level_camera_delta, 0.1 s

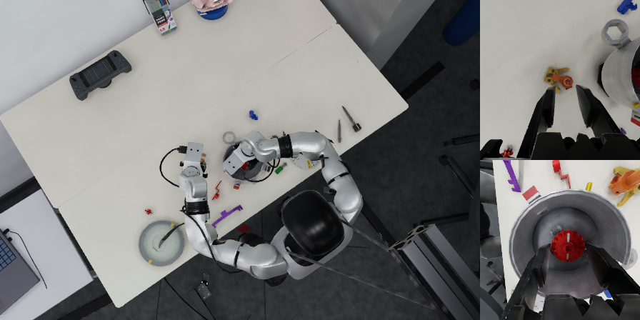R -2 1365 268, -19 97 -17, -67 0 75, 50. L -147 1354 262, 7 87 49, 99 -1 -13, 30. Camera 1440, -1 98 20, 100 1 0

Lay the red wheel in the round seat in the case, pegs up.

R497505501500501501490 L500500500500500500499
